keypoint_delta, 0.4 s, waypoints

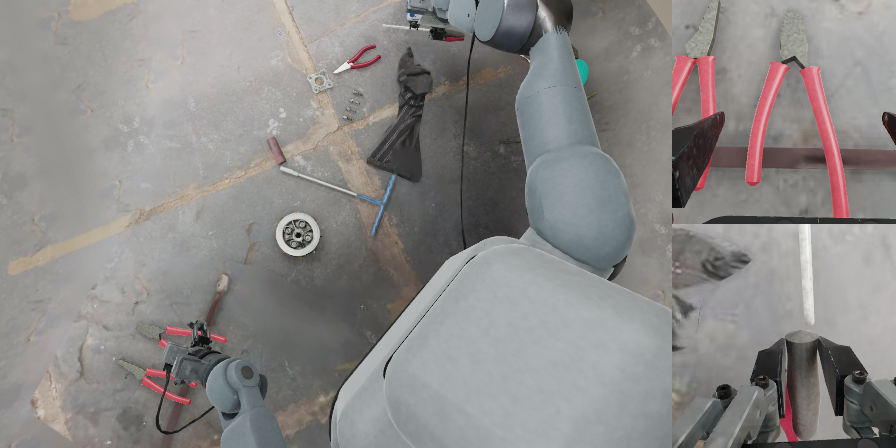R 256 1267 732, 4 96 27, 14 -28 95, 23. L -357 1241 -66, -57 80 20, 30 -2 95, 98. Camera 1332, 0 98 17, 100 0 0

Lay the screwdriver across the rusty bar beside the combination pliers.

R503488502503493522497505479 L502503497504502504501502495
